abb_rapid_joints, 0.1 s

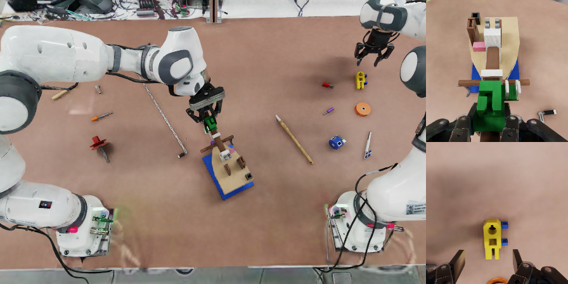R joints -3 39 -11 -88 -1 112 1, 620 -675 94, -28 -9 -96, -17 -98 14, 63. L joints -8 26 -44 -112 -13 122 113, 305 32 179, -46 -23 -86, -43 90 -1, 32. Camera -85 18 1042, 34 0 -94, -1 -100 -1
T_ROB_R: MoveAbsJ [-2.5,39.1,-10.6,-87.5,-0.9,112.0,0.7], vmax, fine, tool0;
T_ROB_R: g_MoveTo 63.0;
T_ROB_L: MoveAbsJ [-7.6,25.7,-44.2,-111.5,-13.3,122.5,113.1], vmax, fine, tool0;
T_ROB_L: g_MoveTo 32.1;

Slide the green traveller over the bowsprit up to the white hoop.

T_ROB_R: g_MoveTo 62.9;
T_ROB_L: MoveAbsJ [-8.3,25.7,-44.6,-112.5,-13.9,123.6,112.0], vmax, fine, tool0;
T_ROB_L: g_MoveTo 0.0;
